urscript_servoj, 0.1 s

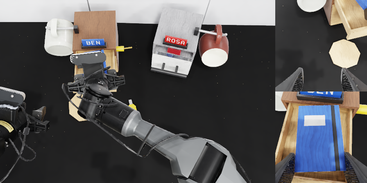R joints 57 126 -117 -37 61 61, 390 93 157, 67 10 -74, 14 -99 -1, 58. L joints -12 56 -45 -1 38 2, 281 249 190, 67 -14 -73, -22 -98 -1, 49. Camera 22 -14 884, 40 -1 -92, -2 -100 0
servoj([0.9935, 2.1943, -2.0380, -0.6466, 1.0682, 1.0608]) # right
rq_move(107) # right
servoj([-0.2070, 0.9820, -0.7794, -0.0088, 0.6706, 0.0381]) # left
rq_move(130) # left

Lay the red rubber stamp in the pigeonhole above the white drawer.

servoj([1.0105, 2.2540, -2.1155, -0.6996, 1.1065, 1.1160]) # right
rq_move(121) # right
servoj([-0.0635, 0.9201, -0.7421, -0.1599, 0.7277, 0.2650]) # left
rq_move(133) # left
